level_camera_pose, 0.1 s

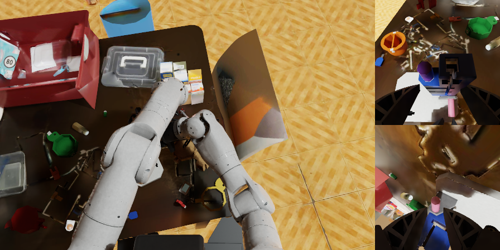R -168 1110 398, -78 63 2, 38 50 -78, 24. L -209 1034 370, -55 78 -30, -45 2 89, 67. Camera 1194, -1 92 38, 100 1 0
R458778350422563502538550422024 L448759343445578470455502589067

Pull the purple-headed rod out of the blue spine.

R458778350422563502538550422023 L451754345444578472456501590067
